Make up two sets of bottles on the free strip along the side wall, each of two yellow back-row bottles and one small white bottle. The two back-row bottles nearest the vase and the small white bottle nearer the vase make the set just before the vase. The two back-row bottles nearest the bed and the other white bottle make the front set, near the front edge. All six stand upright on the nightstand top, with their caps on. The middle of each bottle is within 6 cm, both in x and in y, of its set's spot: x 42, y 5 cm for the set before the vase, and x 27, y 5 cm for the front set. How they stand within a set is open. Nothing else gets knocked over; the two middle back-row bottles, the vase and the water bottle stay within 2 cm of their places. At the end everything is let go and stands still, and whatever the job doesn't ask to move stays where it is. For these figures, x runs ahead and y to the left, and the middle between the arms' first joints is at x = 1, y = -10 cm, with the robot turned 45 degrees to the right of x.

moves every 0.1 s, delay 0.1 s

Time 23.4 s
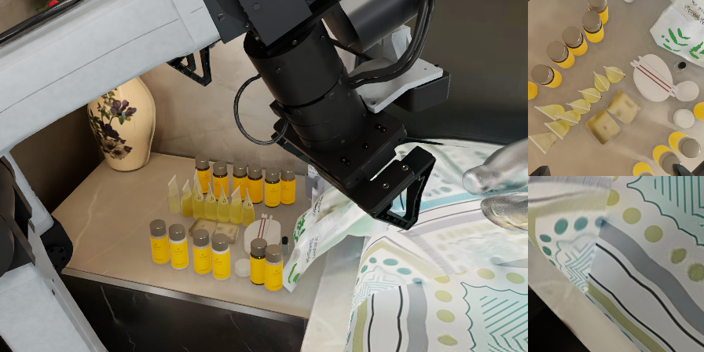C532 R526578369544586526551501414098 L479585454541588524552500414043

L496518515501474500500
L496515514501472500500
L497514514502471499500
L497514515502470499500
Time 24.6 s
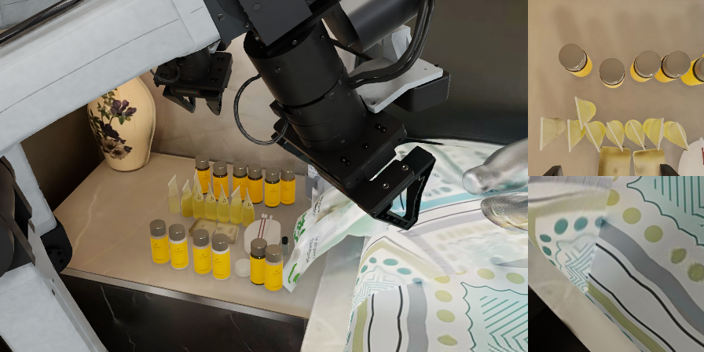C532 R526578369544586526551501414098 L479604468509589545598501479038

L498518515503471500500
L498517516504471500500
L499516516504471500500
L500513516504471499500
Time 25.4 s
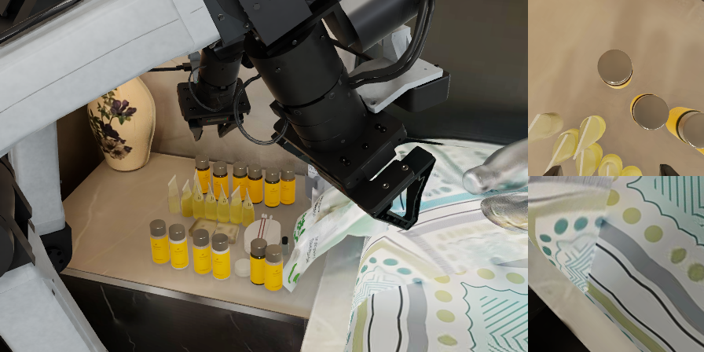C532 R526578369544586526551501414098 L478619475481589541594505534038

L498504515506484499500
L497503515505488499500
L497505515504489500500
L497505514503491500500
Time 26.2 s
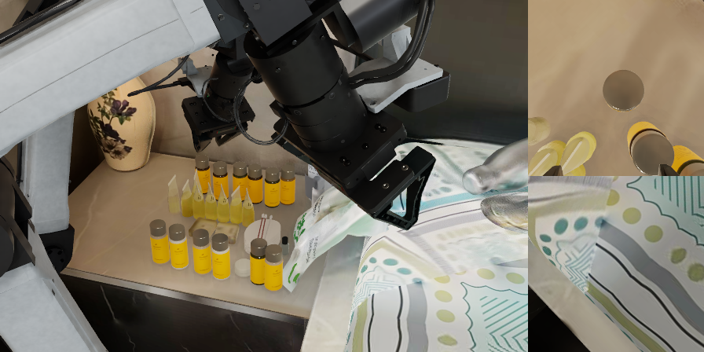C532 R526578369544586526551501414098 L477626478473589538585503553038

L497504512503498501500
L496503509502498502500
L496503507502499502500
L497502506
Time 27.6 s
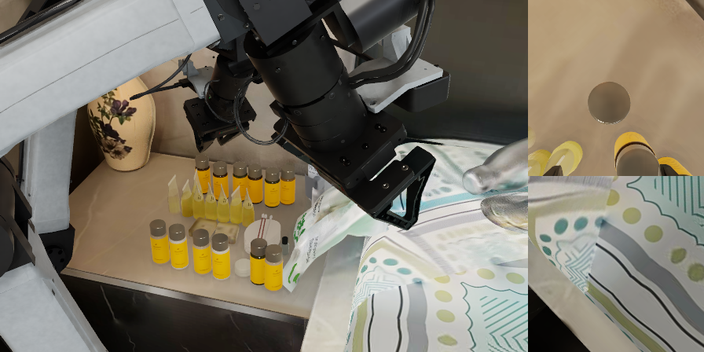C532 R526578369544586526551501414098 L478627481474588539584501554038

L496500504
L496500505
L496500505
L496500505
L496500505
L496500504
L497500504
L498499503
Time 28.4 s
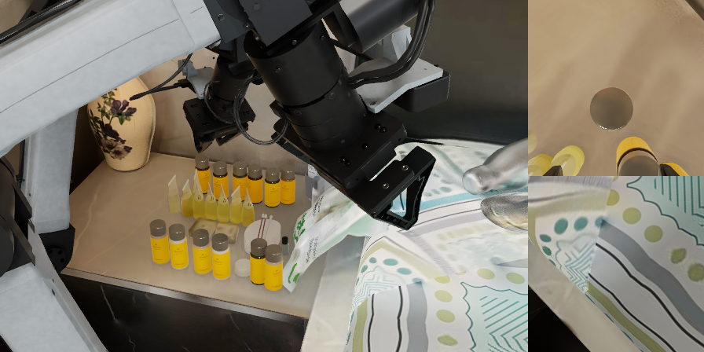C532 R526579369544586526551501414098 L477627481473588539584502555038

L499499502
L499499502
L499499502
L499499502
L499499502
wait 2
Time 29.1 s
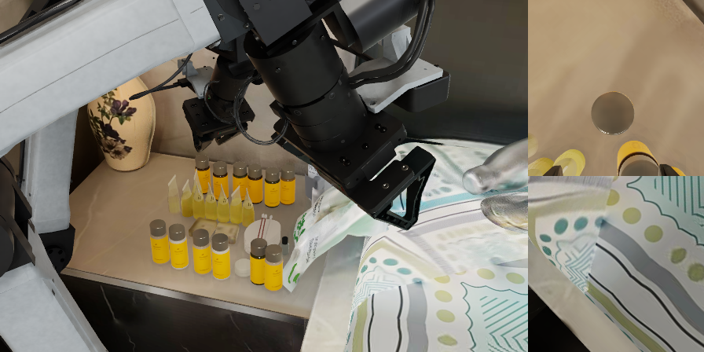C532 R526579369544586526551501414098 L477627482472588539584502555038

hold
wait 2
L498505505
L495511509
L493517510
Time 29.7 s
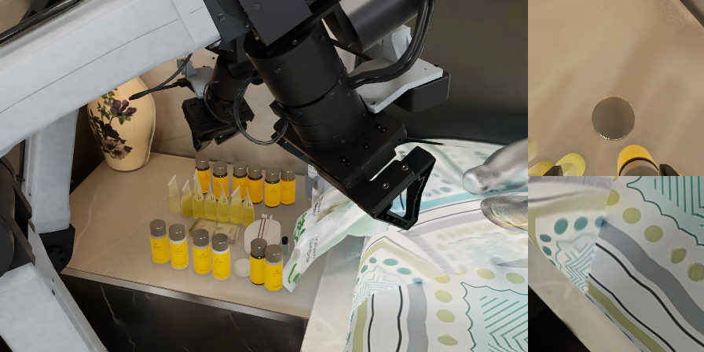C532 R526579369544586526551501414098 L477627483472587540583501556038

L490522505498502502500
L491522502497502503500
L492519501497502503500
L493516500498502502500
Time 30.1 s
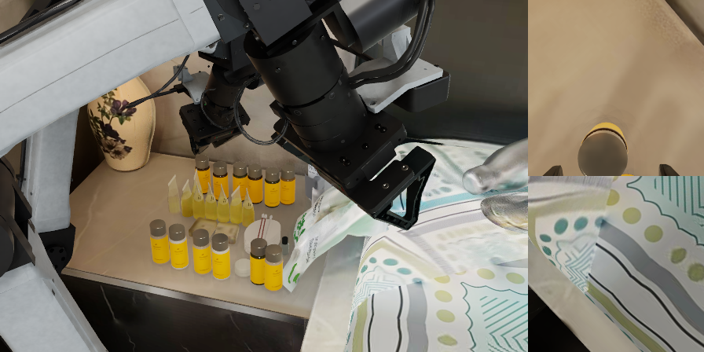C532 R526579369544586526551501414098 L475632487473587541583500556038

L494512498498502502500
L494512498498502502500
L495512499498502501500
L495514499498502502500
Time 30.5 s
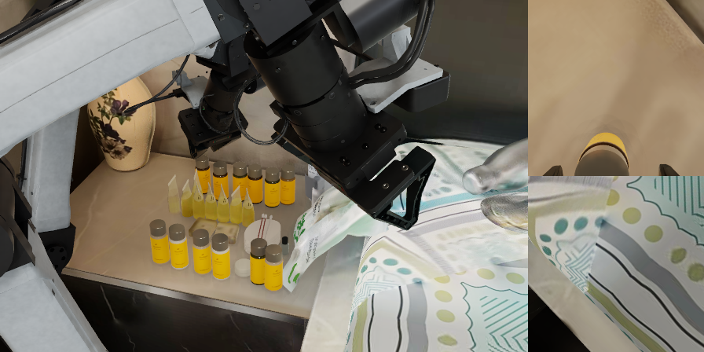C532 R526579369544586526551501414098 L474634488473587541583499556038

L495514499497502502500
L496511497497502502500
L496509496498502502500
L497507495498502501500
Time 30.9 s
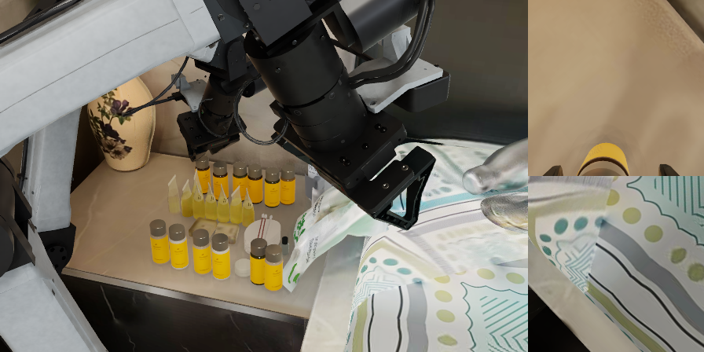C532 R526579369544586526551501414098 L473636489472587541583500556038

L497507495498502501500
L498505496
L498505496
L498505496
L498505496
L498505496
L498505496
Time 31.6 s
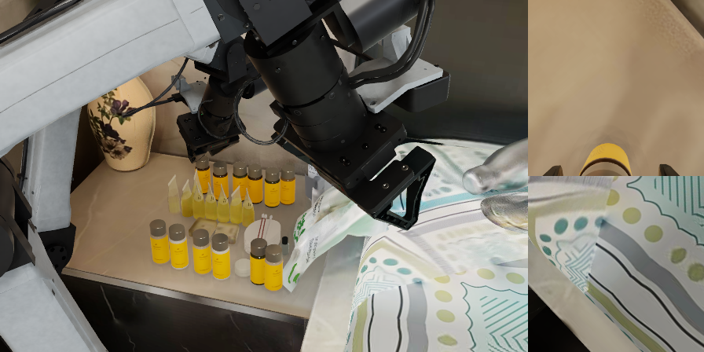C532 R526579369544586526551501414098 L473637489472587541583500556038

L498504496
L499502498
hold
hold
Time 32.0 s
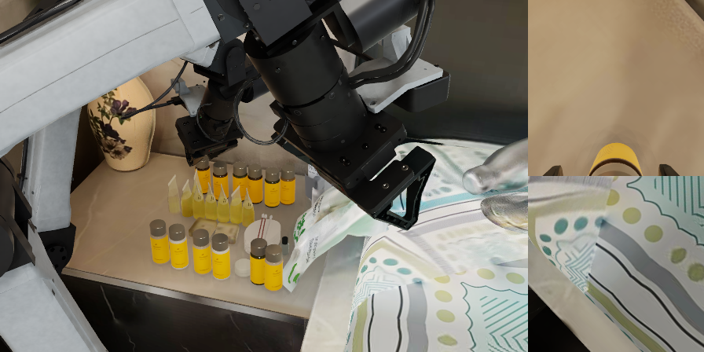C532 R526579369544586526551501414098 L472638488471587540584502555038

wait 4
L501499499
L501499499
hold
L501498499
L501498499
L501498500
L501498500
L501498500500500499476
L501498500500500499476
L501498500500500499489
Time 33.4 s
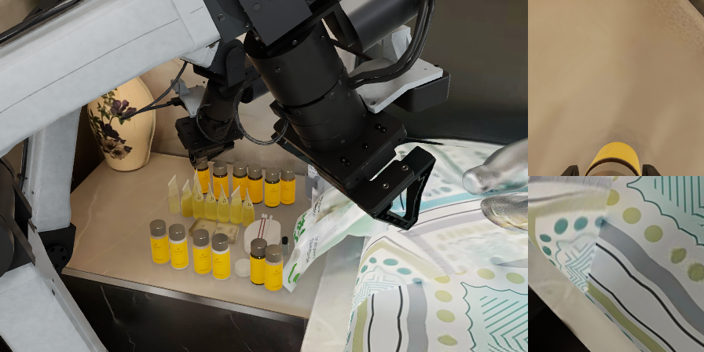C532 R526579369544586526551501414098 L472639488472587540584502555024

L501498500500500500491
L501498500500500500491
L501498500500500499491
L501498500
L501498500
L501498500
L501498500
L501498500
L501498500
L501498500
L501498500
L501498500
L501498500
L501498500
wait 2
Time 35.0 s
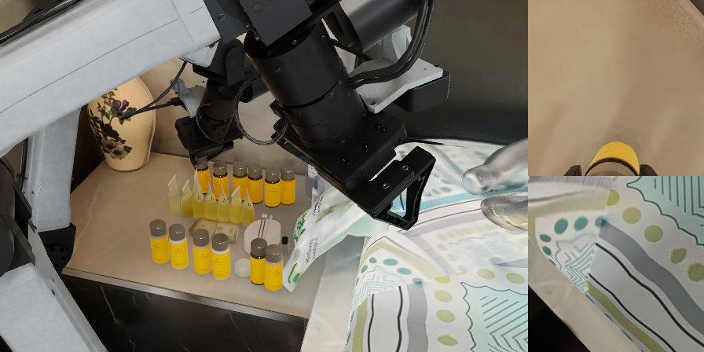C532 R526579369544586526551501414098 L472639488472588539584502555023

hold
hold
L500498501
L500498501
L500498501
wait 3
L503493503502500500490
L505487506503500498490
L507479508505500497490
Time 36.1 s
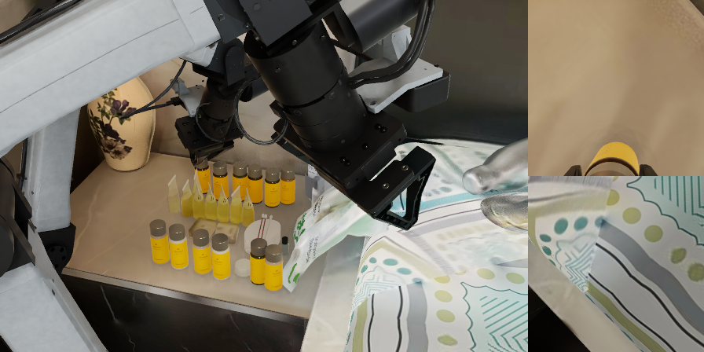C532 R526579369544586526551501414098 L473638488473588539584502555023

L507474508506500496490
L503474504504503498490
L499476501502506500490
L492486497501511502490
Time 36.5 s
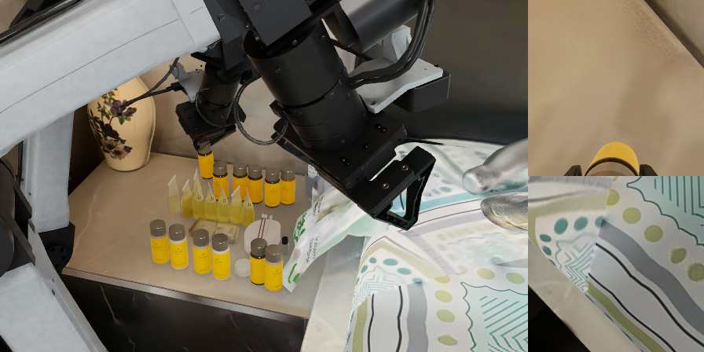C532 R526579369544586526551501414098 L474631489476587543584497554023

L486495495500514502490
L476501492499519504490
L470506490497523505490
L467507488496526506490
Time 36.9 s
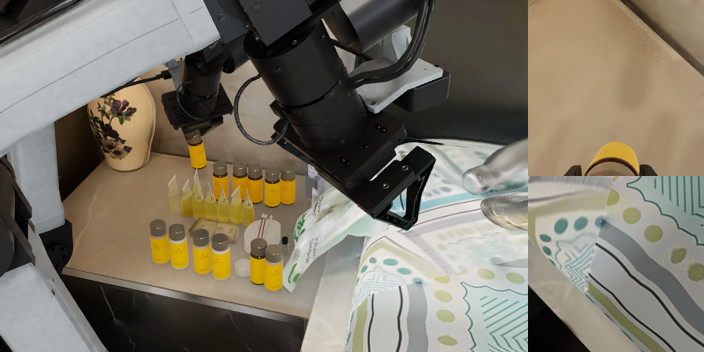C532 R526579369544586526551501414098 L469626488483586549591494542023

L467506487496529506490
L466508486496530506490
L466509486496531505490
L465511485496532505490
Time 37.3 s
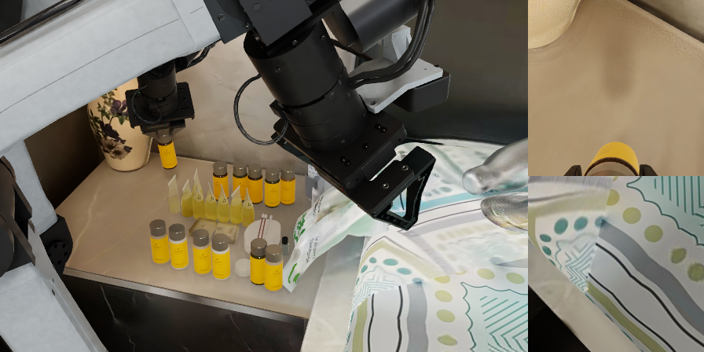C532 R526579369544586526551501414098 L456624486493585553598496520023

L466512485496533505490
L481512488495526504490
L483513487495526503490
L479514485494526502490
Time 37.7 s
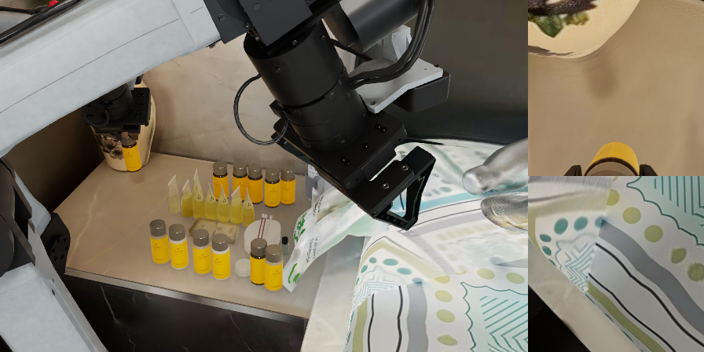C532 R526579369544586526551501414098 L443624483501585553600500497023

L481514485495522502490
L482515487497523501490
L481518488497522500490
L478518489497520500490
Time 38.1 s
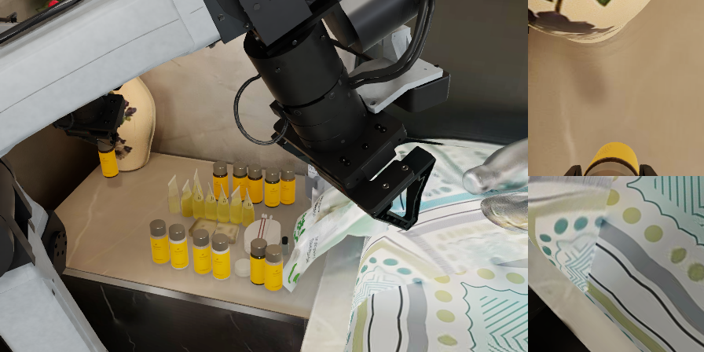C532 R526579369544586526551501414098 L433625480507586551598503481023

L492514492498518499490
L502519493497514498490
L507524494496511497490
L506526495496507497490
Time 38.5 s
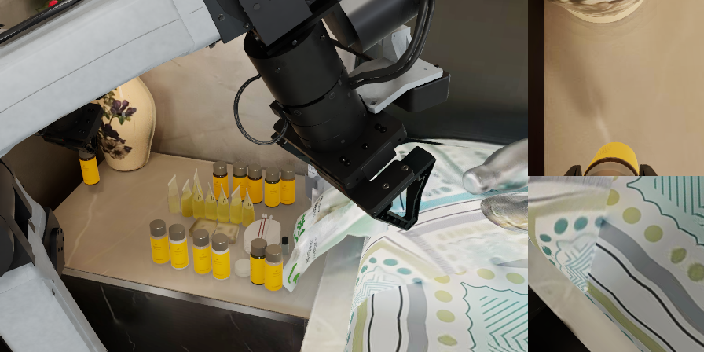C532 R526579369544586526551501414098 L427628478512586549595505469023

L505525496496505497490
L504525496495504497490
L504521496495503496490
L504520496495503496490
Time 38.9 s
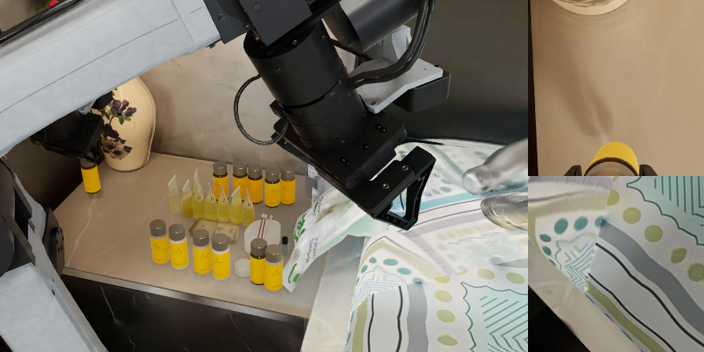C532 R526579369544586526551501414098 L427631478513586549594505466023

L505520496496502497490
L505522496496502497490
L505522495495502497490
L505519495495502497490
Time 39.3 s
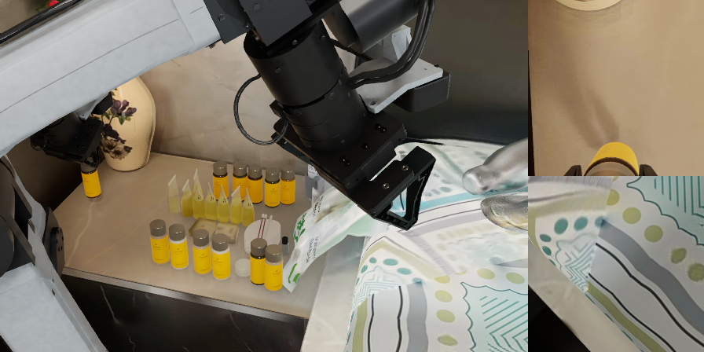C532 R526579369544586526551501414098 L427634478514587548594504465023

L505516496496502497490
L505514496496501497490
L505514496496501497490
L505514495496501497490
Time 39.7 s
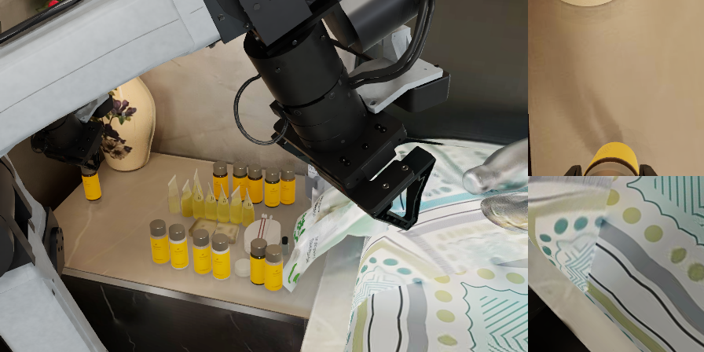C532 R526579369544586526551501414098 L427635478514587548594504465023

L505514495496501497490
L505513496496501497490
L505512496496501497490
L505512496496501497490
L505512496496501497490
L505512496496501497490
L505512497496501497490
L505510497497501497490
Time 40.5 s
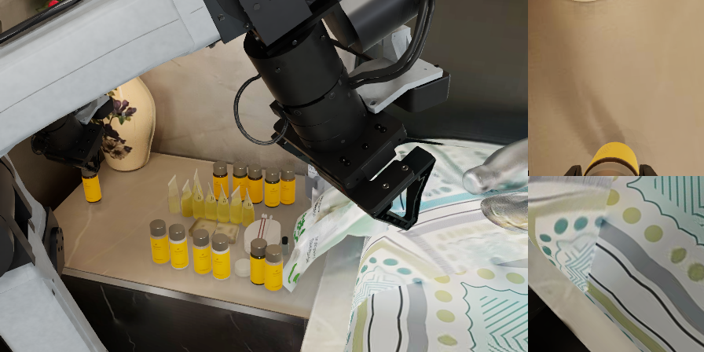C532 R526579369544586526551501414098 L427636478514587547594503465023

L504506498498501497490
L504504499
L503504499
L502504499
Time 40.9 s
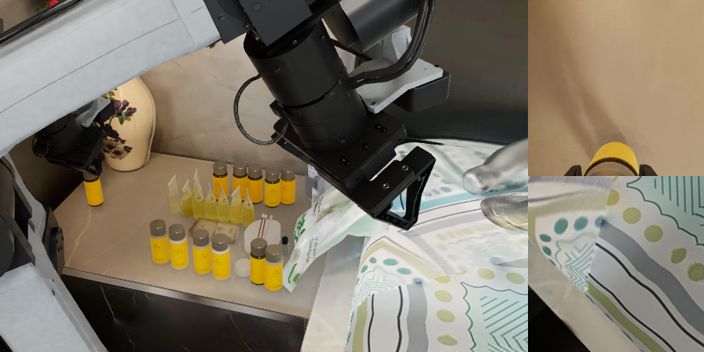C532 R526579369543586526551501414098 L427637478516588545593502464023

L502504499
L502504499
L502504499
L502504499
L502504499
L501504499
L501503499
hold
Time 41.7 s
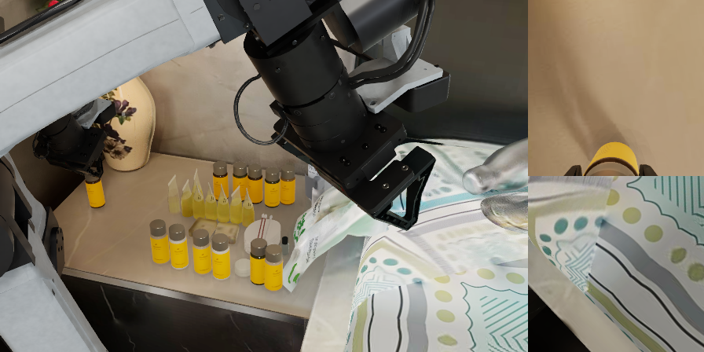C532 R526579369543586526551501414098 L428638477517588545593501464023

hold
hold
L500500500500500500515
L500500500500500500515
L499500500500500500510
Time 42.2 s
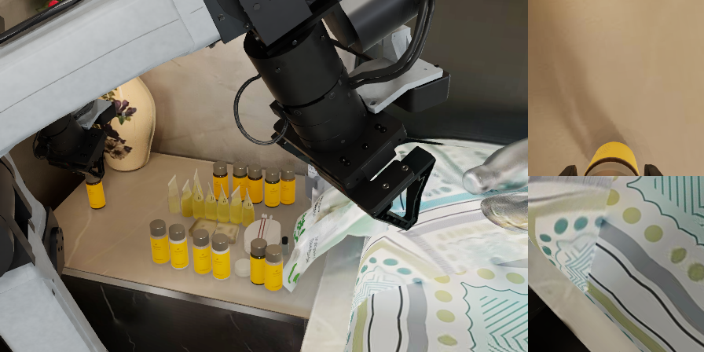C532 R526579369543586526551501414098 L428638477517588544593500464027

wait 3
L499494503502500501500
L499487506503500501500
L500470507505501501500
L501452508507502501500
L513444505509507500500
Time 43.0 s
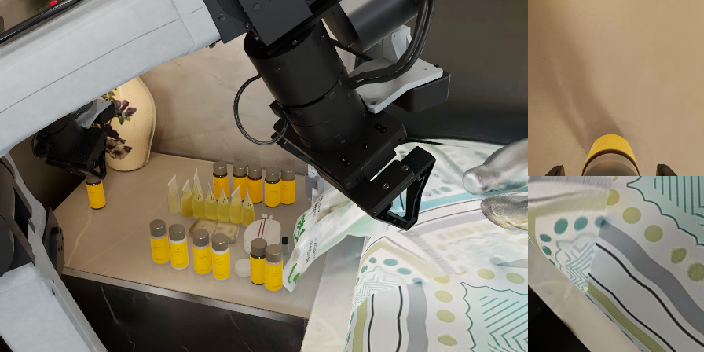C532 R526579369543586526551501414098 L428638476517589543593499464036

L525446497510511500500
L534458488507517500500
L537464486506520500500
L526473493506516500500
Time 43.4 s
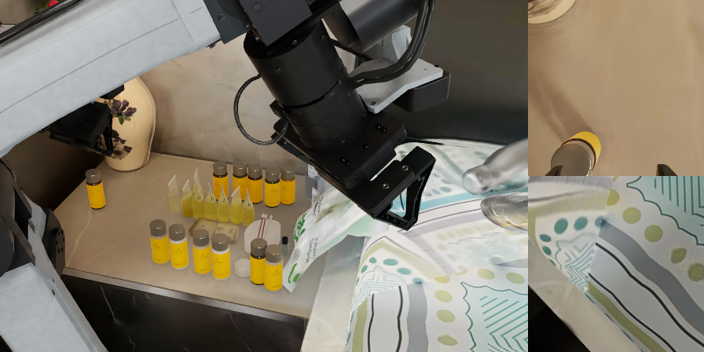C532 R526579369543586526551501414098 L435624473523587544588500453036

L528475493506517499500
L533474489505520499500
L527476492505516499500
L530477497505517499500
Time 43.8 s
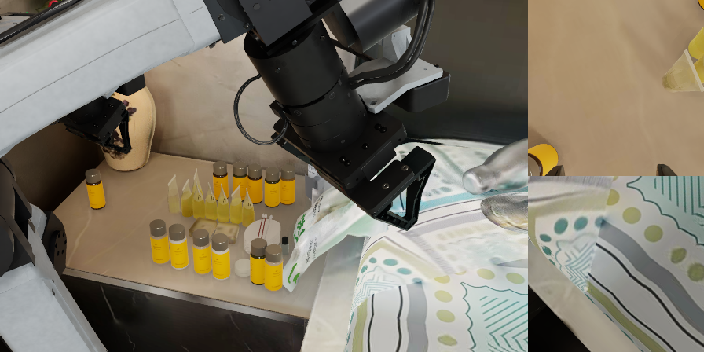C532 R526579369543586526551501414098 L443621469530587540580500440036

L535480497503519499500
L543479503504523499500
L544479508504523499500
L532482508505517499500
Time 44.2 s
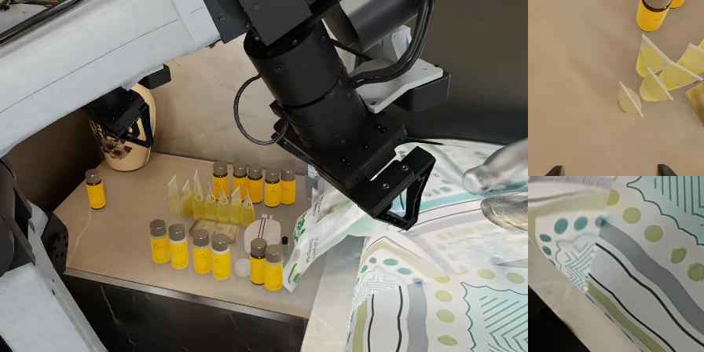C532 R526579369543586526551501414098 L455616468539586533565500424036

L531483514505518498500
L534484519505520498500
L529485516505517498500
L530487517505518498500
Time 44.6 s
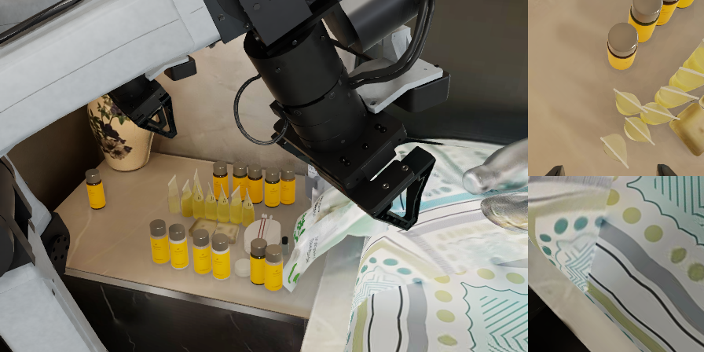C532 R526579369543586526551501414098 L464615472545585526551500414036

L534486520505520497500
L531488519504518498500
L528500512502515498500
L525506508501512499500
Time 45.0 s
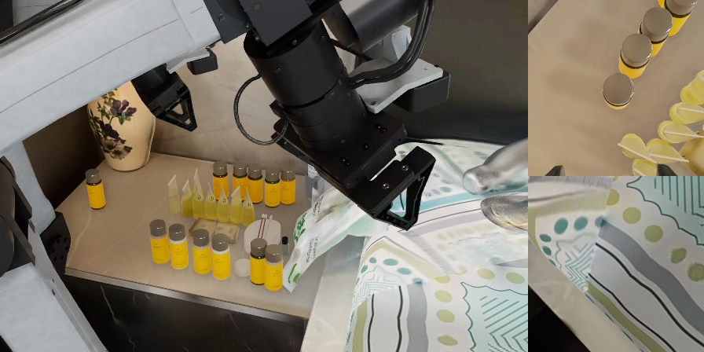C532 R526579369543586526551501414098 L471615478549585520538500408036

L522508506501509499500
L517508505501506499500
L512506503502503499500
L509509500
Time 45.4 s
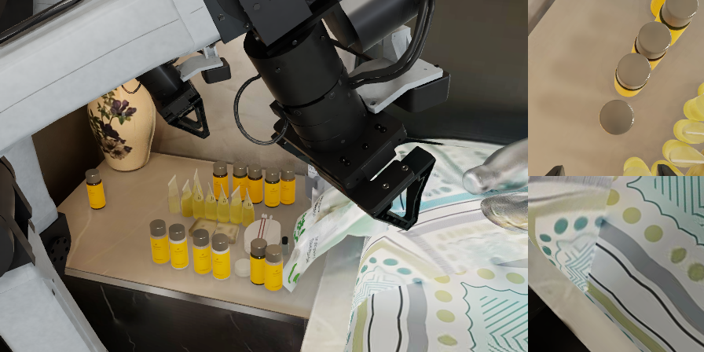C532 R526579369543586526551501414098 L476619481550585516530500405036

L506512497499501501500
L505514495497501502500
L504510496
L504509497
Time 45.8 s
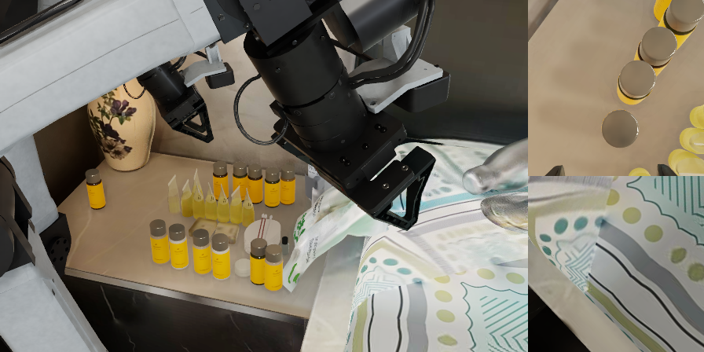C532 R526579369543586526551501414098 L478622481551585516529500404036

L505510497
L505511497
L504511496
L503508497
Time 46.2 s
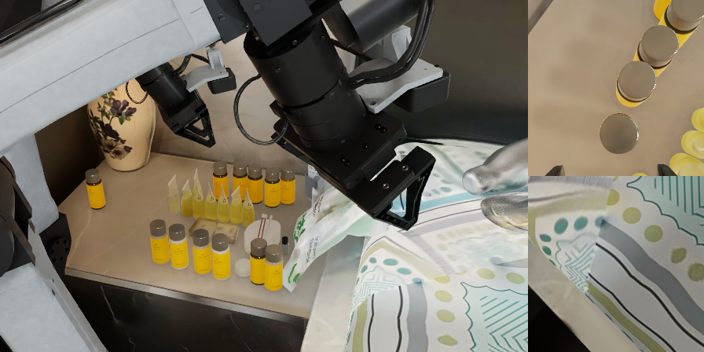C532 R526579369543586526551501414098 L478624481551585515529500404036

L503505497
L503504497
L503503497
L503503497
L503503497
L503503497
L503503498
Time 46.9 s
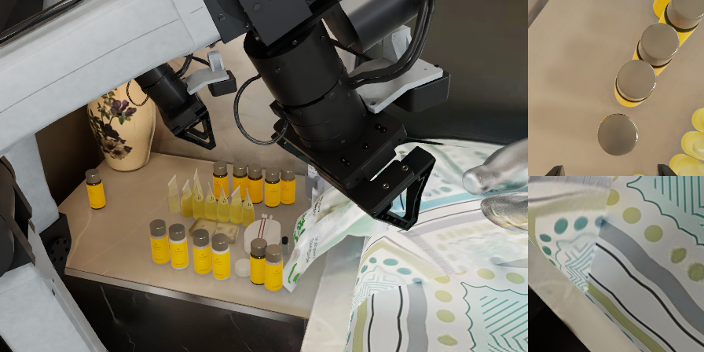C532 R526579369543586526551501414098 L479625481551585515529500404036

L501503499
L500502500
hold
hold
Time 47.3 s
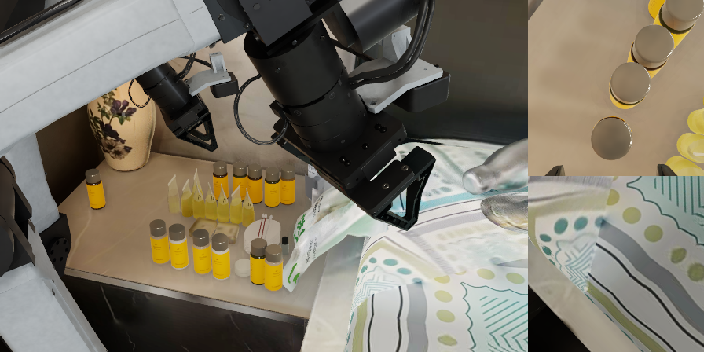C532 R526579369543586526551501414098 L479625480551585514528499404036

L502508501
L505515501
L505521500
L504522499
L503518500
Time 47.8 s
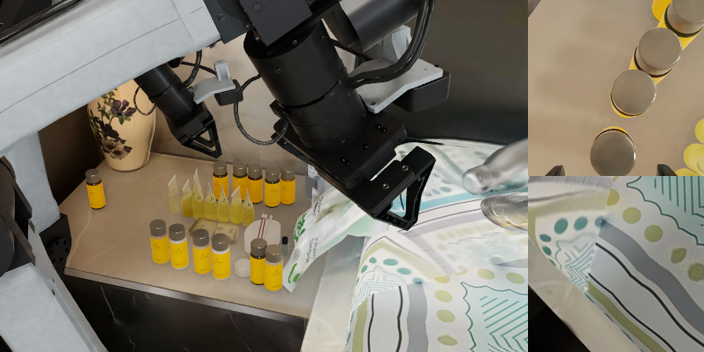C532 R526579369543586526551501414098 L481630481551585515528500404036

L502514500
L501512500
L501508500
L501508500
